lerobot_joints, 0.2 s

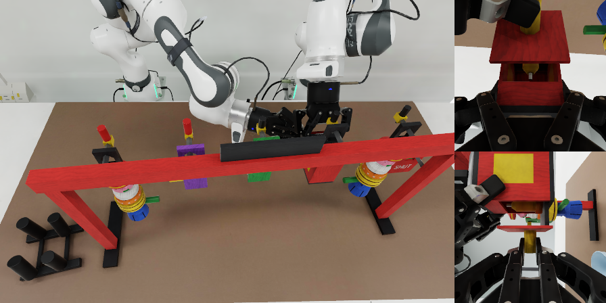R joints 21 24 23 -100 137 144 -64, 554 205 269, 39 92 0, 2 -1 -100, 19. L joints -13 -8 -10 -121 26 149 -43, 631 218 310, 65 3 -76, -6 100 -2, 67. Camera 1047 -42 876, -58 3 -81, 3 100 2
{"right_j1.pos": 21.5, "right_j2.pos": 23.8, "right_j3.pos": 23.4, "right_j4.pos": -100.3, "right_j5.pos": 136.8, "right_j6.pos": 143.7, "right_j7.pos": -64.0, "right_grip.pos": 21, "left_j1.pos": -13.2, "left_j2.pos": -7.6, "left_j3.pos": -10.0, "left_j4.pos": -120.6, "left_j5.pos": 26.0, "left_j6.pos": 149.3, "left_j7.pos": -42.6, "left_grip.pos": 77}

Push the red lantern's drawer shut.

{"right_j1.pos": 21.6, "right_j2.pos": 28.1, "right_j3.pos": 22.7, "right_j4.pos": -94.1, "right_j5.pos": 133.9, "right_j6.pos": 145.4, "right_j7.pos": -60.8, "right_grip.pos": 0, "left_j1.pos": -13.4, "left_j2.pos": -8.3, "left_j3.pos": -10.0, "left_j4.pos": -121.5, "left_j5.pos": 25.8, "left_j6.pos": 149.2, "left_j7.pos": -42.4, "left_grip.pos": 30}
